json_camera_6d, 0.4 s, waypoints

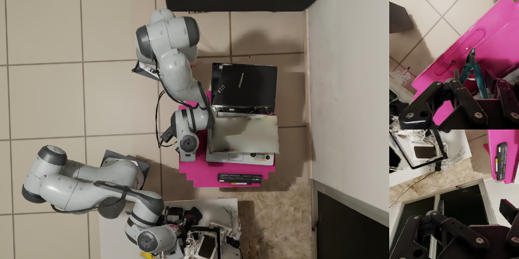R -11 418 1622, 43 14 89, 33 -94 -2, 87. L -34 48 1882, -3 -2 100, 69 -73 1, 44. Camera 2012, 2 1 -100
{"right": {"position": [-0.011, 0.418, 1.622], "rotation": [-0.840, -0.304, 0.448, 0.333, -0.943, -0.016], "gripper": 0.087}, "left": {"position": [-0.034, 0.048, 1.882], "rotation": [-0.726, -0.686, -0.035, 0.687, -0.727, 0.005], "gripper": 0.044}}

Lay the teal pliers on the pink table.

{"right": {"position": [-0.011, 0.418, 1.622], "rotation": [-0.840, -0.304, 0.449, 0.333, -0.943, -0.016], "gripper": 0.087}, "left": {"position": [-0.039, 0.144, 1.914], "rotation": [-0.784, -0.620, -0.029, 0.620, -0.785, 0.006], "gripper": 0.004}}
